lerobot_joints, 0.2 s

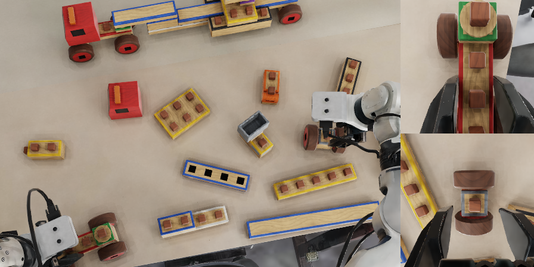R joints -77 -64 71 51 24 -2 81, 333 -258 73, 4 26 -97, 98 -18 -1, 46. L joints -90 117 -115 -20 -43 -3 -50, 172 227 59, 15 -51 -84, -96 -28 1, 31. Camera 70 17 929, 31 -3 -95, -10 -100 0
{"right_j1.pos": -76.7, "right_j2.pos": -64.4, "right_j3.pos": 71.4, "right_j4.pos": 50.7, "right_j5.pos": 24.2, "right_j6.pos": -2.4, "right_j7.pos": 80.6, "right_grip.pos": 58, "left_j1.pos": -89.6, "left_j2.pos": 117.3, "left_j3.pos": -114.9, "left_j4.pos": -20.4, "left_j5.pos": -42.9, "left_j6.pos": -3.2, "left_j7.pos": -50.1, "left_grip.pos": 38}

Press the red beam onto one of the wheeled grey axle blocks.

{"right_j1.pos": -76.7, "right_j2.pos": -64.4, "right_j3.pos": 71.4, "right_j4.pos": 50.7, "right_j5.pos": 24.2, "right_j6.pos": -2.4, "right_j7.pos": 80.6, "right_grip.pos": 59, "left_j1.pos": -89.4, "left_j2.pos": 117.5, "left_j3.pos": -114.8, "left_j4.pos": -20.5, "left_j5.pos": -42.5, "left_j6.pos": -1.6, "left_j7.pos": -50.4, "left_grip.pos": 0}
